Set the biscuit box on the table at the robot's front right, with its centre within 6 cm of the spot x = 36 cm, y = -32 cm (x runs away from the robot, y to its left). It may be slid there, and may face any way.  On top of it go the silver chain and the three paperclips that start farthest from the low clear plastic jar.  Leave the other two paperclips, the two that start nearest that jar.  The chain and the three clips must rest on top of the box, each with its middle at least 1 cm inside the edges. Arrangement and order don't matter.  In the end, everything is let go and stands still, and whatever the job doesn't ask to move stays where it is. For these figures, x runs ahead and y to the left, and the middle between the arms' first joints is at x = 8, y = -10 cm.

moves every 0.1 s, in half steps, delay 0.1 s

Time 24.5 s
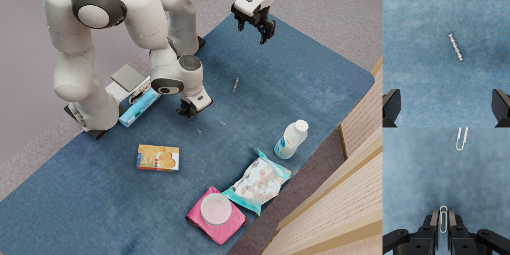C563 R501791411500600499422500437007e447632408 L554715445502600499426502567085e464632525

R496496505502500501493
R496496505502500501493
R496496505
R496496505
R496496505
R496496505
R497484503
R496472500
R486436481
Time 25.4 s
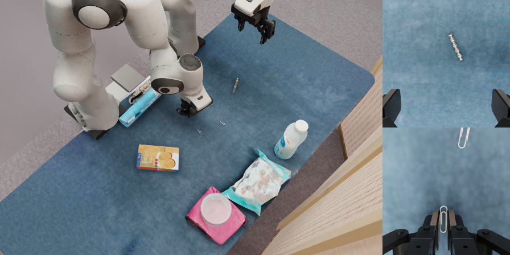C563 R500791412500600500422500438007e446631408 L554715445502600499426502567085e464632525

R477402462
R480406464
R479424472
R477452488
R477476499
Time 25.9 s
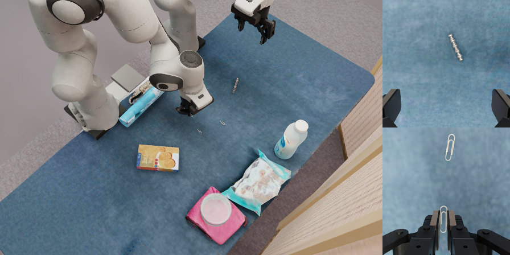C563 R500780407500600500421500439007e435627407 L554715445502600499426502567085e464632525

R480488501
R485492500
R490490498
R494488500
R496490498
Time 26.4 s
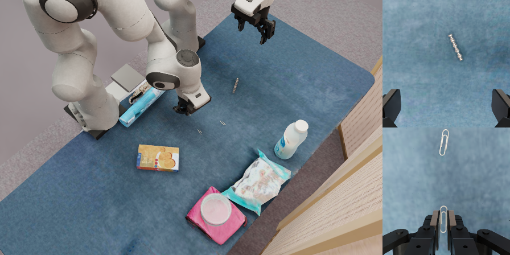C563 R498780407499600500422500438007e432626407 L554715445502600499426502567085e464632525

R498492499
hold
hold
hold
R502504501
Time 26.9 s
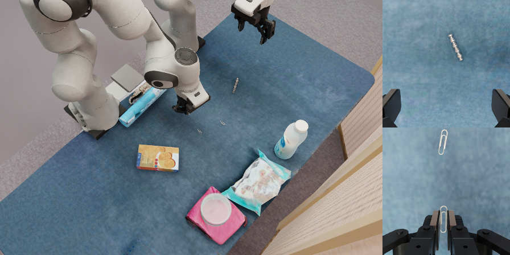C563 R497778407500600500422500437007e429625407 L554715445502600499426502567085e464632525

R502504501
R502504501
R502504501
R502504501
R502504501
R502504501
R495500476500496500493
R489496452500490500493
R483490426500486500493
R476486406500484500493
R472478400498484499493
R469474401499484497493
